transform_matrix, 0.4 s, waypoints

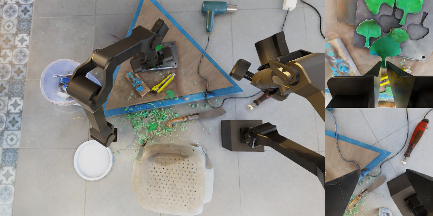R 210 -271 250, 20 -13 -97, -50 -87 2, 86. L 331 111 120, 3 -1 -100, 33 -94 2, 7. Camera 55 34 796, 10 5 -99, 0 -100 -5
right matrix: 0.843 -0.500 0.199 0.210 -0.482 -0.866 -0.132 -0.271 0.238 0.015 -0.971 0.250; gripper: 0.086
left matrix: 0.945 0.327 0.028 0.331 0.327 -0.945 -0.007 0.111 0.024 0.015 -1.000 0.120; gripper: 0.007

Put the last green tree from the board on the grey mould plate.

right matrix: 0.843 -0.499 0.200 0.210 -0.482 -0.866 -0.132 -0.271 0.239 0.015 -0.971 0.250
left matrix: 0.989 0.142 0.036 0.417 0.143 -0.990 -0.011 0.046 0.034 0.016 -0.999 0.114; gripper: 0.003
